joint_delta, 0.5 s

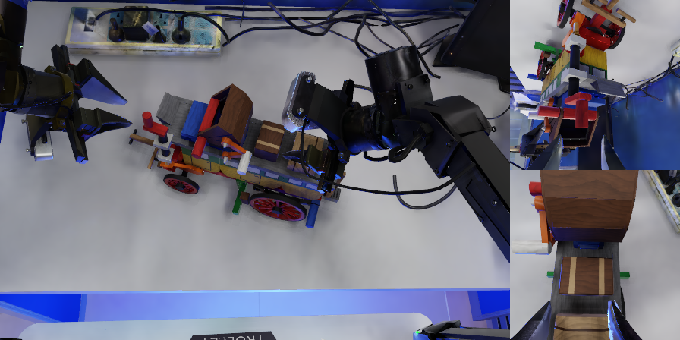R joints 20 82 72 -47 -34 -43, 305 -97 213, 22 68 -70, 95 -30 1, 47. L joints -8 90 89 -66 40 -119, 334 145 245, 17 -68 -71, 97 24 0, 32. Camera -4 10 856, 38 -7 -92, -4 -100 6

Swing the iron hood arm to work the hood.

R549380336699568422462 L500500500500500500499
